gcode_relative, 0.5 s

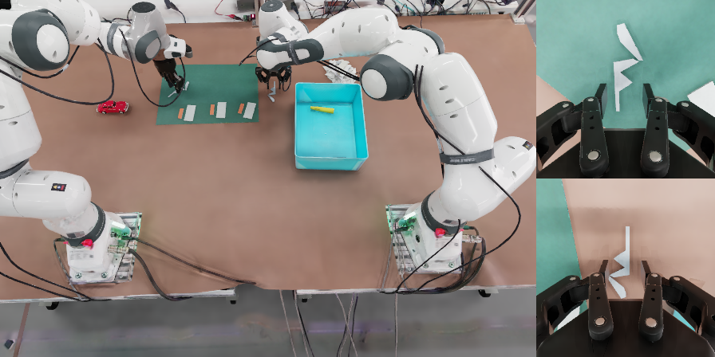R 584 -54 29, -2 -2 -100, -2 -100 2, 41. L 590 342 35, -2 1 -100, -68 -73 1, 41. Camera -305 -22 1028, 43 0 -90, -3 -100 -2

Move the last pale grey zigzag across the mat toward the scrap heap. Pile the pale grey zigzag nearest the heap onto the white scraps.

T1 G91 G1 X0.1 Y-0.4 Z-6.0 A0.0 B0.0 C-0.6 S41.3
T2 G91 G1 X-0.3 Y-0.5 Z-10.4 A0.0 B0.0 C0.0 S40.5
